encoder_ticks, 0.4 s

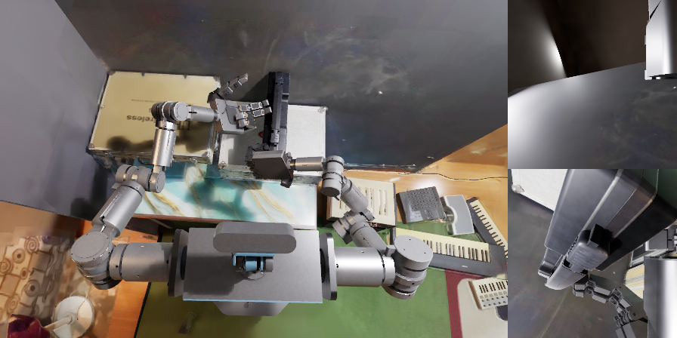R joints 140 -101 46 91 54 -71 92, 438 -76 434, 88 -21 -43, -34 -91 -25, 73, tips -103 -9 162, -150 -117 145, -118 -129 149, -51 -80 43, -35 -101 42. L joints -152 -100 -89 46 -30 -80 67, 593 8 605, 21 -77 61, -33 -64 -69, 164, tips -106 7 160, -201 184 115, -177 206 114, -47 84 41, -28 104 41. Camera -13 3 1482, 34 0 -94, 2 -100 1
3641,897,2573,3083,2662,1245,3091,73,-103,-9,162,-150,-117,145,-118,-129,149,-51,-80,43,-35,-101,42,316,909,1036,2568,1711,1138,2815,164,-106,7,160,-201,184,115,-177,206,114,-47,84,41,-28,104,41

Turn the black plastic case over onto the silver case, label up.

3603,906,2559,3099,2646,1267,3064,60,-102,-9,162,-149,-116,146,-119,-129,149,-51,-80,43,-35,-101,41,362,919,1064,2657,1700,1119,2785,162,-105,6,160,-202,184,114,-177,206,114,-47,84,40,-29,104,40
